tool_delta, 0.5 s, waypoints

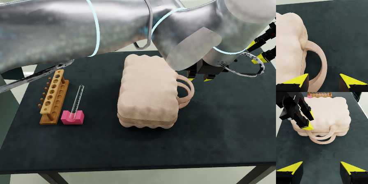R 377 437 530, -65 76 4, 6 0 100, 52. L 199 509 495, 0 92 40, 100 3 -7, 40. Camera 699, -2 76 65, 100 3 0

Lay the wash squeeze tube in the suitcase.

R500500500500500500501 L510503465499501500501
